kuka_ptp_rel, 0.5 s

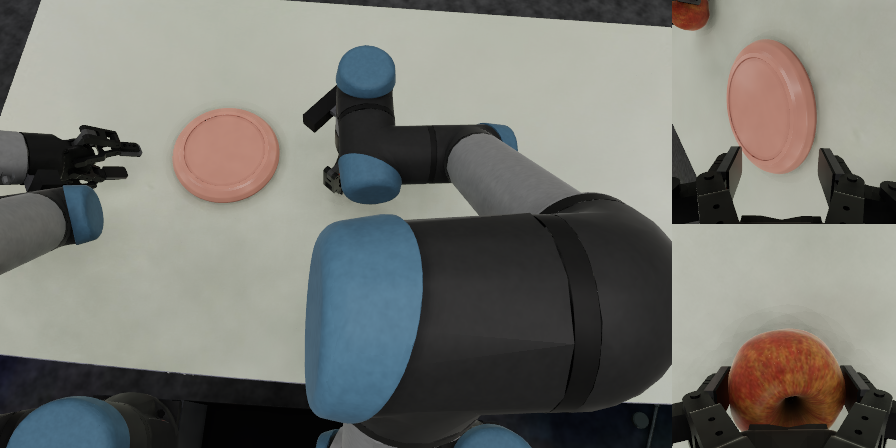R joints -175 -73 121 -138 -90 -45, 471 -70 41, 0 0 -100, 77 -63 0, 71. L joints -167 -78 138 -167 -136 156, 427 309 114, 37 -65 -67, -33 58 -75, 52. Camera 41 -49 890, 36 1 -93, 6 -100 2

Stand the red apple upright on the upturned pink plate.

R: PTP_REL {A1 2.61, A2 -2.94, A3 -4.04, A4 7.08, A5 0.02, A6 2.60}
R: GRIP(31.5)
L: GRIP(52.5)
